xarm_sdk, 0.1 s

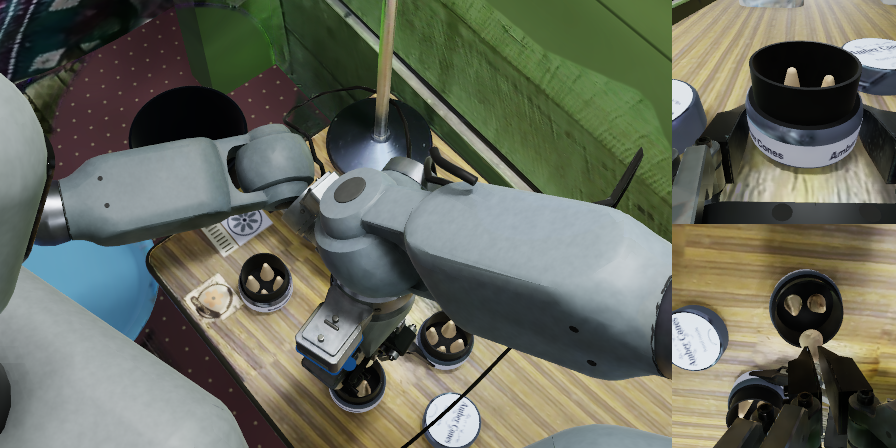R 274 -110 91, 1 0 -100, 4 100 0, 7. L 360 -171 14, -16 -95 -27, -98 17 -1, 62. Camera 22 -237 960, 37 25 -89, 55 -83 0
right.set_servo_cartesian([274.0, -110.4, 91.5, 180.0, 0.4, 177.9])
right.set_gripper_position(60)
left.set_servo_cartesian([359.6, -170.8, 13.8, -178.5, -74.4, -101.4])
left.set_gripper_position(519)

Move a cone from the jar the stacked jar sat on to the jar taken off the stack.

right.set_servo_cartesian([268.7, -109.5, 78.5, 180.0, 0.4, 177.9])
right.set_gripper_position(0)
left.set_servo_cartesian([359.7, -170.6, 13.8, -178.5, -74.3, -101.4])
left.set_gripper_position(460)
